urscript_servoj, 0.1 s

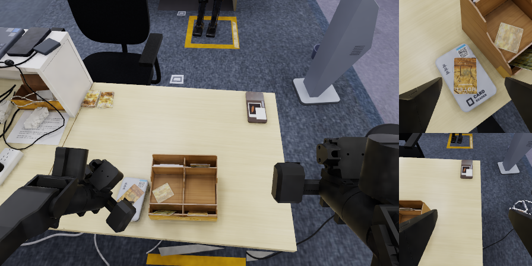R joints 1 70 74 -44 1 0, 355 -250 304, 76 -1 -65, 0 -100 1, 86. L joints -4 93 60 -32 16 30, 366 174 105, 39 -30 -87, -62 -79 0, 76. Camera 156 -41 696, 57 1 -82, 2 -100 0
servoj([0.0095, 1.2244, 1.2893, -0.7694, 0.0172, 0.0035]) # right
rq_move(1) # right
servoj([-0.0773, 1.6228, 1.0454, -0.5547, 0.2737, 0.5258]) # left
rq_move(28) # left

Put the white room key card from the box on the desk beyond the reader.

servoj([-0.0793, 1.5886, 1.0708, -0.6123, 0.2713, 0.5205]) # left
rq_move(30) # left
